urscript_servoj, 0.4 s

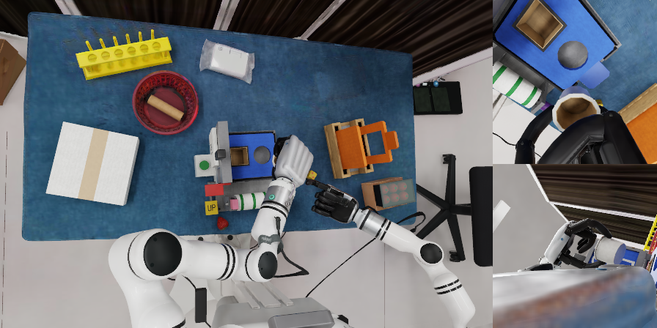R joints -1 -93 61 -92 116 36 -109, 340 -134 173, 50 71 50, 42 31 -86, 56, tips -14 89 128, -29 135 148, -26 72 85, -38 80 64, -56 81 57. L joints -78 -92 -29 -108 3 66 89, 409 -38 172, -11 -24 -96, 77 -63 7, 47, tips 26 92 118, 48 135 138, 41 79 83, 54 82 67, 68 86 54. Camera 348 258 949, 6 -25 -97, 0 -97 25
servoj([-0.0221, -1.6183, 1.0625, -1.6039, 2.0292, 0.6238, -1.9036]) # right
rq_move(108) # right
set_thumb([-0.014, 0.089, 0.128]) # right
set_index([-0.029, 0.135, 0.148]) # right
set_middle([-0.026, 0.072, 0.085]) # right
set_ring([-0.038, 0.080, 0.064]) # right
set_little([-0.056, 0.081, 0.057]) # right
servoj([-1.3608, -1.6139, -0.5131, -1.8851, 0.0508, 1.1564, 1.5595]) # left
rq_move(134) # left
set_thumb([0.026, 0.092, 0.118]) # left
set_index([0.048, 0.135, 0.138]) # left
set_middle([0.041, 0.079, 0.083]) # left
set_ring([0.054, 0.082, 0.067]) # left
set_little([0.068, 0.086, 0.054]) # left

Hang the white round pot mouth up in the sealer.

servoj([0.1098, -1.4123, 0.9545, -1.7620, 1.6388, 0.4630, -1.5411]) # right
rq_move(118) # right
servoj([-1.4084, -1.7091, -0.3534, -1.7013, 0.1331, 1.1255, 1.6525]) # left
rq_move(191) # left
